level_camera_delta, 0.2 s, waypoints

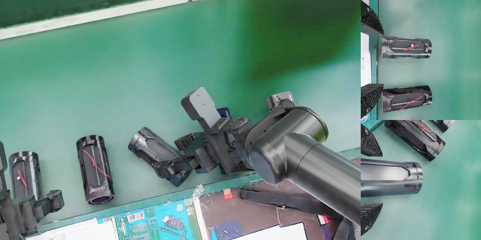R -30 940 344, -63 75 18, 60 32 74, 78. L -278 814 207, -11 90 43, 97 0 24, 80. Camera 976, 0 91 42, 100 0 0

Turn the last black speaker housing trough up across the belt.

R502503497499500499505 L500500500500500500501
